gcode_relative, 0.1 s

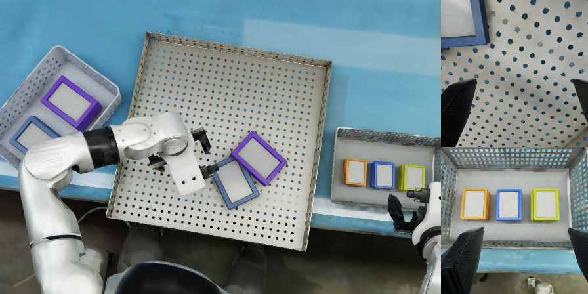R 287 -354 121, 61 12 -79, 16 -99 -2, 73. L 262 73 59, -7 -10 -99, -59 81 -4, 83. Camera 135 -35 966, 19 5 -98, 25 -97 0

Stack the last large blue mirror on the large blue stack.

T1 G91 G1 X-2.3 Y1.4 Z2.0 A0.0 B0.0 C0.0 S76.4
T2 G91 G1 X-2.4 Y-14.2 Z-1.7 A0.4 B-0.3 C-1.2 S83.6
